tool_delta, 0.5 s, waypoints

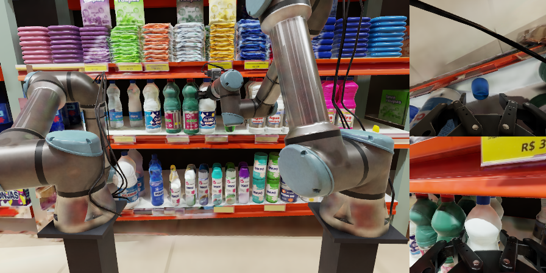R 9 103 1125, -28 28 92, 96 0 29, 77. L -558 623 1143, 18 88 44, -92 0 39, 76. Camera 866, 0 25 97, 100 2 0

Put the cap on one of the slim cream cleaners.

R500500500500500500499 L505497552
